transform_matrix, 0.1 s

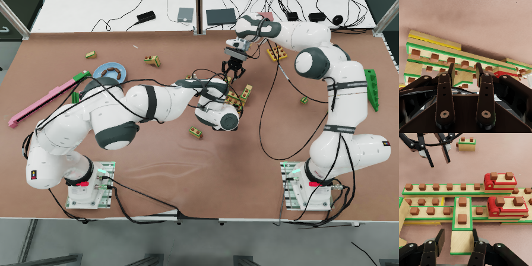R 535 -167 56, -61 33 -72, 48 87 -1, 46. L 362 -130 74, 67 -2 -75, 3 100 0, 36. Camera -268 -27 1087, 42 2 -91, 0 -100 -2
right matrix: -0.626 0.484 -0.612 0.535 0.356 0.875 0.329 -0.167 0.694 -0.012 -0.720 0.056; gripper: 0.046
left matrix: -0.745 0.026 0.667 0.362 0.021 1.000 -0.016 -0.130 -0.667 0.003 -0.745 0.074; gripper: 0.036

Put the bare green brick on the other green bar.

right matrix: -0.656 0.487 -0.577 0.554 0.358 0.873 0.330 -0.171 0.664 0.009 -0.747 0.083; gripper: 0.050
left matrix: -0.755 0.010 0.656 0.313 0.021 1.000 0.008 -0.088 -0.656 0.020 -0.755 0.099; gripper: 0.078
